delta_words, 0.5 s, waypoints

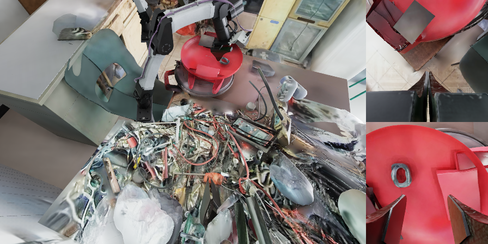R 197 614 688, 43 89 -17, -52 9 -85, 62. L 24 564 974, 43 59 -68, -89 16 -43, 0. Camera 810, 0 89 45, 100 0 0

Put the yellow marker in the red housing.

R left 114 up 29 near 192 tipaway 1 cw 23 tipleft 4 close 30 L right 0 tipaway 0
